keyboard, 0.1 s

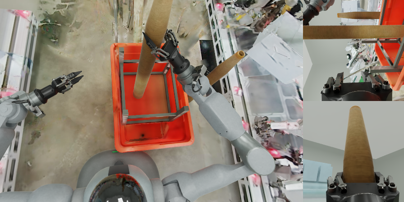R 80 497 408, -73 -52 44, 52 -1 86, 67. L -191 787 352, 80 0 60, 0 100 0, 43. Camera 1533, 16 94 29, 99 -17 0

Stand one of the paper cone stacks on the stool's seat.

R> d1 f8 s1 x41
